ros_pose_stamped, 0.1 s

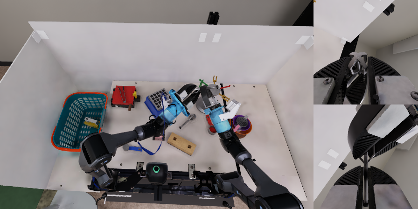R 330 -153 510, 84 42 35, -54 55 63, 7. L 338 -118 488, 69 -68 24, 20 50 84, 29. Camera -89 29 1077, 50 3 -86, 4 -100 -1
right_pose: {position: {x: 0.3296, y: -0.1531, z: 0.5096}, orientation: {x: 0.078, y: 0.564, z: 0.467, w: 0.677}}
right_gripper: {position: 0.0065}
left_pose: {position: {x: 0.3384, y: -0.1180, z: 0.4876}, orientation: {x: 0.487, y: 0.377, z: 0.107, w: 0.781}}
left_gripper: {position: 0.0290}

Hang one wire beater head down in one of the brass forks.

right_pose: {position: {x: 0.3295, y: -0.1542, z: 0.5109}, orientation: {x: 0.080, y: 0.562, z: 0.467, w: 0.678}}
right_gripper: {position: 0.0000}
left_pose: {position: {x: 0.3373, y: -0.1192, z: 0.4865}, orientation: {x: 0.486, y: 0.377, z: 0.106, w: 0.781}}
left_gripper: {position: 0.0421}
